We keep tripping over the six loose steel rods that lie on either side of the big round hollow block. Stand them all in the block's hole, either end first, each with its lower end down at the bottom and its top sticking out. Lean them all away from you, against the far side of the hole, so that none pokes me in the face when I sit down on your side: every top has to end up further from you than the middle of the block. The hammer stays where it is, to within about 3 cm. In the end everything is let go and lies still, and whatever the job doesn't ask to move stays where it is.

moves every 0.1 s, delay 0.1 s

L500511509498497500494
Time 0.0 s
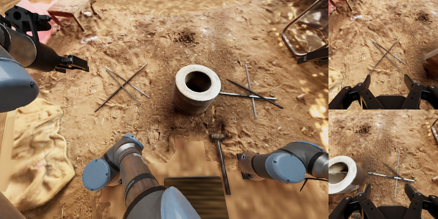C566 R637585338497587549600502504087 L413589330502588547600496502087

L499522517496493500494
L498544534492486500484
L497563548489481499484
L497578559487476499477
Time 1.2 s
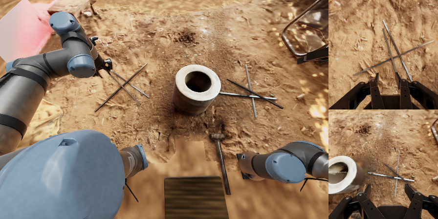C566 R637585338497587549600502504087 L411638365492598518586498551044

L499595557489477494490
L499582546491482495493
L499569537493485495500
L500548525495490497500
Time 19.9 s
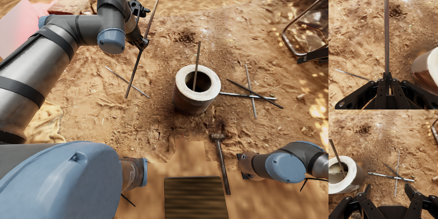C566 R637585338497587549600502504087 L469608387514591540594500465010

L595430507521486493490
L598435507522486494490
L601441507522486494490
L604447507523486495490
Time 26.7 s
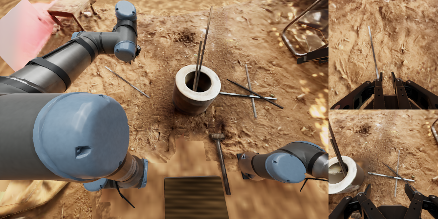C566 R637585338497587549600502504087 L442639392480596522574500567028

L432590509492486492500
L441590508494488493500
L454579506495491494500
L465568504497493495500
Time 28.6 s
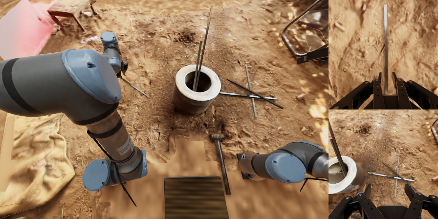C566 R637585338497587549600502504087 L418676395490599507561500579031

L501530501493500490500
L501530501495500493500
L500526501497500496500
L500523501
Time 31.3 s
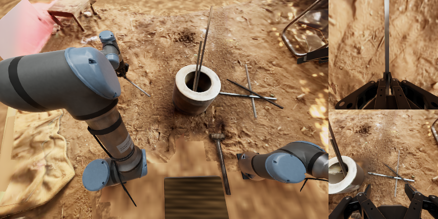C566 R637585338497587549600502504087 L422675395497600502564500577010

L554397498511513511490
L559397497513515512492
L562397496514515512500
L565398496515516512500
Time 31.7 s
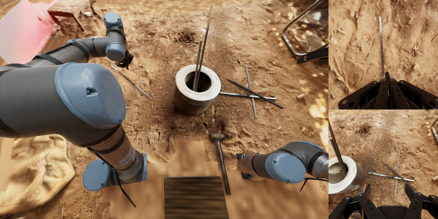C566 R637585338497587549600502504087 L435652395489599511572500570000

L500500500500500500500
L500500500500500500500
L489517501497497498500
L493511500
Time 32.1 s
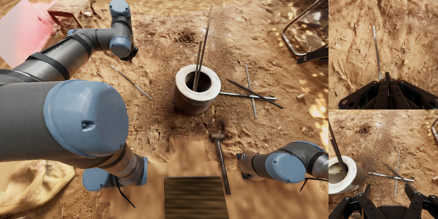C566 R637585338497587549600502504087 L441640395485597518576500565000

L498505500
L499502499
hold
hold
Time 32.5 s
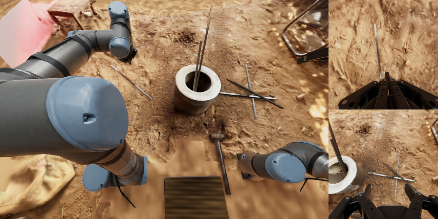C566 R637585338497587549600502504087 L440642394486598516575500566000

hold
L491510500499498499514
L482519501498496498513
L470543501497493497527
L462563502497491497527
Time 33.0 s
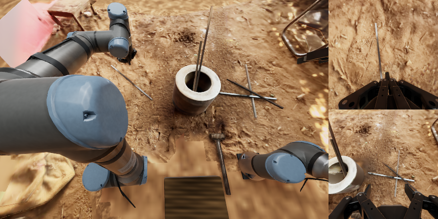C566 R637585338497587549600502504087 L439643394486598515575500567000

L463578502497491497524
L467586501497492497518
L476579501498494498511
L483569500499496498505
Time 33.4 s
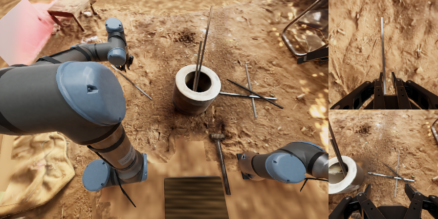C566 R637585338497587549600502504087 L430661395488599511569500572028

L490548500
L494530500
L497516500
L499508500
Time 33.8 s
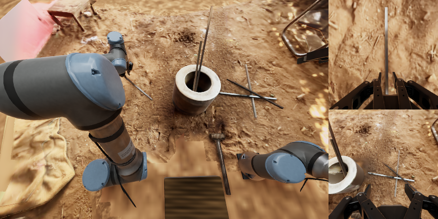C566 R637585338497587549600502504087 L427675395489599510567500574032

L500503500
hold
L500498500
L500497500
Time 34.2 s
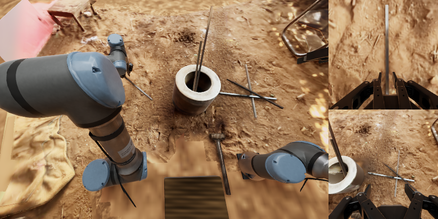C566 R637585338497587549600502504087 L426677395489599511567500574032

L500497500
L500497500
L500497501
L500497501
L500498501
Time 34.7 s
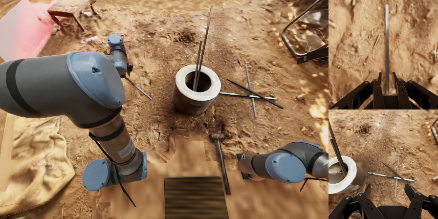C566 R637585338497587549600502504087 L426676395489599510567500574032

hold
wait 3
L501508500496500496500
L501515500492500492500
L502525500490500489500
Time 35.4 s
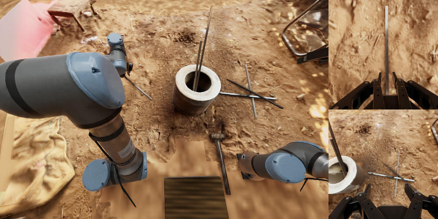C566 R637585338497587549600502504087 L426676395490599510567500574032

L501532500489500488500
L501534500491500491500
L501533499494500494500
L500529499496500496500
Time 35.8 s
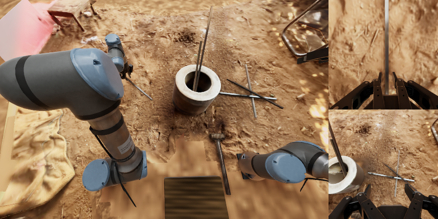C566 R637585338497587549600502504087 L427682395498600502567500574032

L500525499
L500518500
L500512500
L500508499
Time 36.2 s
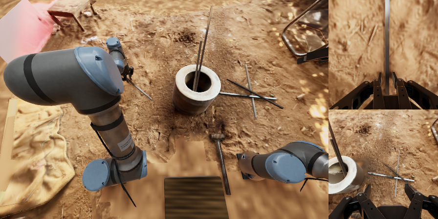C566 R637585338497587549600502504087 L427688395500600500567500574032

L500505499
L499504498
L500502498
L500502498
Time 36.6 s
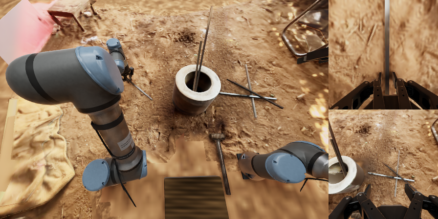C566 R637585338497587549600502504087 L427689395501600500567500574032

L500502498
L500502498
L500502498500500500468
L500502498500500500468
L500502498499500500468
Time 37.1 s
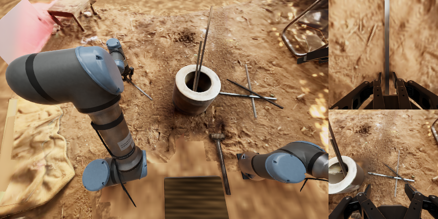C566 R637585338497587549600502504087 L427689395501600500567499574032

L500500500500500500490
L500500500
L500492499500500500513
L500491499500500500513
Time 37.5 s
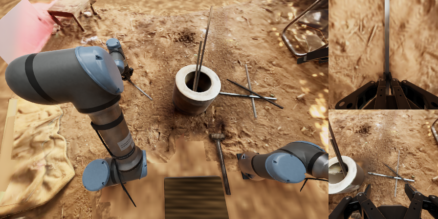C566 R637585338497587549600502504087 L427689395501600500567499574010

L500491499500500500513
L499491500500500500513
L499492501501500500511
L499494501
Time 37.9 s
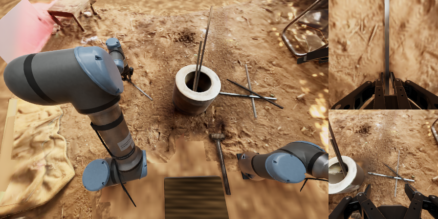C566 R637585338497587549600502504087 L427688395501600500567500574023

L500495501
L500495501
L500496501
L500498500
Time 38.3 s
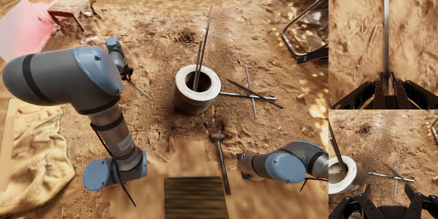C566 R637585338497587549600502504087 L427687395501600500567499574023

hold
hold
hold
hold
L500500500499500500476
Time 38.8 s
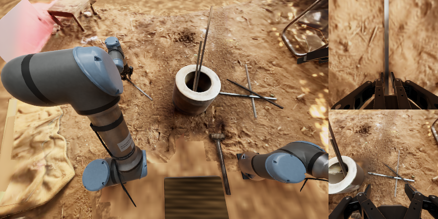C566 R637585338497587549600502504087 L427686395501600501567499574023

L500500500499500500476
L500500500499500500476
hold
L500500501500500500486
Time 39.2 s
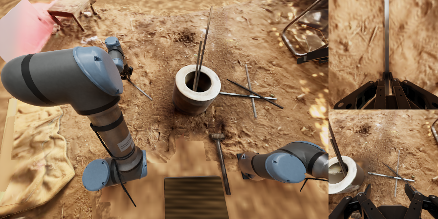C566 R637585338497587549600502504087 L427686395501600500567499574007

hold
hold
hold
L500500500500500500528
L500500500500500500528
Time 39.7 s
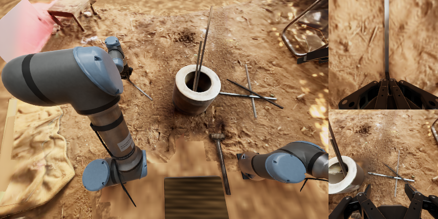C566 R637585338497587549600502504087 L427686395501600500567499574000

L500500500500500500528
L500500500500500500528
L500500500500500500519
L500500500500500500505
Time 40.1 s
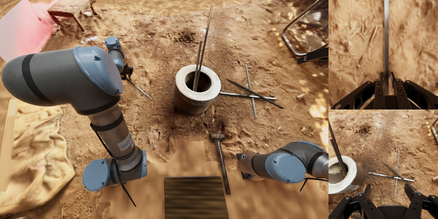C566 R637585338497587549600502504087 L427686395501600500567499574026

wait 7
L501502500
L501505500
L501506500
L501507500
L501505499
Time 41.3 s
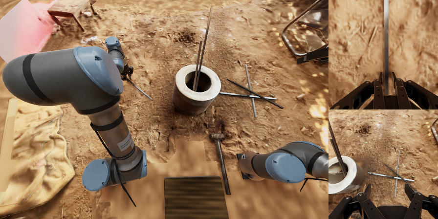C566 R637585338497587549600502504087 L427687396501600500567499574028

L501504499
L501503499
L500502499
hold
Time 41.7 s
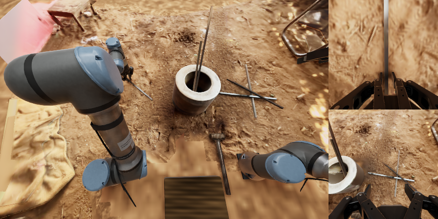C566 R637585338497587549600502504087 L427688395501600500567499574028

hold
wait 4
L500500500500500500472
L500500500500500500472
L500500500500500500472
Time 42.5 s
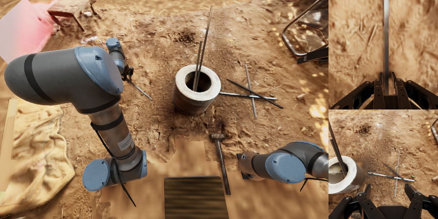C566 R637585338497587549600502504087 L427688395501600500567499574028

hold
L500500500500500500481
L500500500500500500490
L500500500500500500490
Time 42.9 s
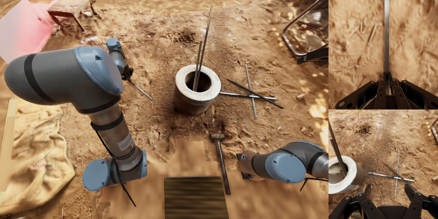C566 R637585338497587549600502504087 L427688395501600500567499574010

L501490500501500501490
L502481500
L509459499502502503490
L517439499504504504490
L528421499506507506490
L536408499508509508490
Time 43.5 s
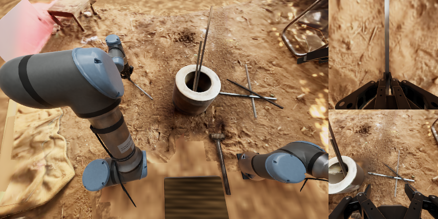C566 R637585338497587549600502504087 L429681395499600501568500573010

L544402498510511509490
L549398497512512511490
L554397497513513511490
L557397496514514511490
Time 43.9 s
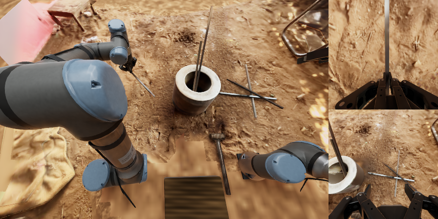C566 R637585338497587549600502504087 L438659394492599509574500567010

L559398496515514511490
L561399496516515511490
L564401496517515511490
L567403495518516511490
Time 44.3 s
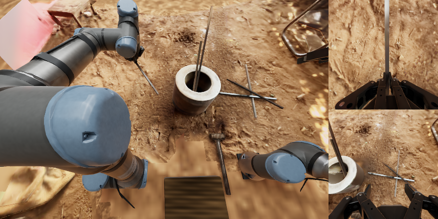C566 R637585338497587549600502504087 L452635394485596522582500558010

L572407495519516511490
L576410494520516511490
L582414495522517511490
L586418494523517510490
